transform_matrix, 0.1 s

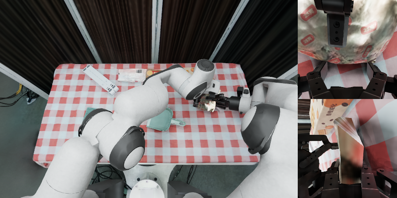R 536 -377 37, 35 80 -49, -19 -45 -87, 26. L 546 -312 16, -5 -15 -99, -95 31 0, 65. Camera 181 -47 886, 39 1 -92, 2 -100 -1
right matrix: 0.918 -0.194 0.346 0.536 -0.396 -0.450 0.800 -0.377 0.000 -0.872 -0.490 0.037; gripper: 0.026
left matrix: -0.302 -0.952 -0.046 0.546 -0.941 0.305 -0.149 -0.312 0.156 -0.002 -0.988 0.016; gripper: 0.065

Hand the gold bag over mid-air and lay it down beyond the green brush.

right matrix: 0.918 -0.200 0.342 0.535 -0.396 -0.453 0.799 -0.376 -0.004 -0.869 -0.495 0.045
left matrix: -0.302 -0.952 -0.051 0.546 -0.940 0.306 -0.151 -0.309 0.159 0.002 -0.987 0.020
